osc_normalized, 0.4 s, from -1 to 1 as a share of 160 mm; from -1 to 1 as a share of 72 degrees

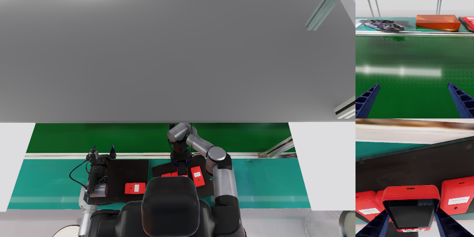R 305 -81 63, -42 -3 -91, 3 -100 2, 61. L 436 399 118, 96 4 -26, 4 -100 0, 103. Camera 58 -42 1281, 43 -2 -90, -4 -100 0

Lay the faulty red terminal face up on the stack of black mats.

[-0.022, 0.556, 0.156, -0.001, -0.004, -0.435, 0.15, 0.000, 0.000, 0.000, 0.000, 0.000, 0.000, -1.00]
